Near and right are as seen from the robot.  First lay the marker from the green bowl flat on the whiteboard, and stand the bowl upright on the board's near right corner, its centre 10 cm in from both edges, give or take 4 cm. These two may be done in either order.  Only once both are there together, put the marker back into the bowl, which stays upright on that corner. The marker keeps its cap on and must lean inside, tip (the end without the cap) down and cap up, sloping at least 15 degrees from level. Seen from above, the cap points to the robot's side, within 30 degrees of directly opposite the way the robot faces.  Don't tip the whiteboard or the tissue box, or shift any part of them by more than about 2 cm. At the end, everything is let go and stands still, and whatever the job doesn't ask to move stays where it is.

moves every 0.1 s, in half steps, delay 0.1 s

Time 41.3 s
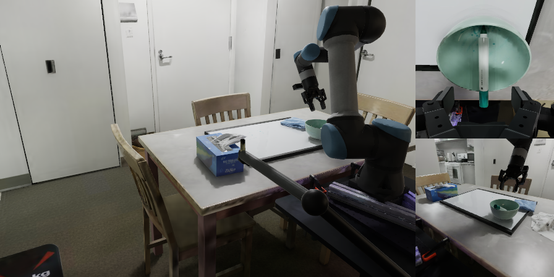C521 R640612625525584451589500546065

done
